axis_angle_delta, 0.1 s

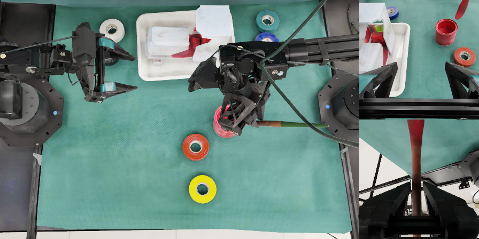R -94 -142 232, -32 -41 -86, 82 -57 -4, 13. L 29 144 230, 8 -87 -49, -100 -8 -2, 70. Camera -310 29 996, 28 0 -96, -1 -100 -1

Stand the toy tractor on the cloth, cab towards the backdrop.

right position: -3.9 -0.9 -0.5; rotation: 0.87 -0.31 0.38 12.2; gripper: 0.0
left position: 1.7 -1.2 -1.1; rotation: 0.99 -0.05 0.10 10.6
